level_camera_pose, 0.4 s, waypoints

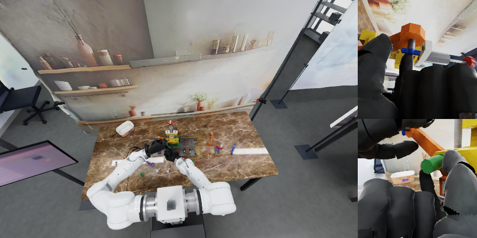R -116 1067 574, -11 -30 95, 86 -51 -6, 28, tips 7 -123 208, 15 -162 192, -24 -127 100, -12 -128 91, 9 -120 81. L -153 1021 593, 37 35 86, 72 -70 -3, 26, tips -23 126 203, -13 154 193, -28 125 101, -16 123 93, 2 118 87. Camera 1262, -2 79 62, 100 2 0
R471767394489470595586449494028t500500500i500500500m500500500r500500500l500500500 L462755398537535586572430497026t500500500i500500500m500500500r500500500l500500500

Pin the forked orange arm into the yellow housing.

R481774389501476597589456489036t497504502i498496502 L457760388539546580569428508032t498499501i499502501
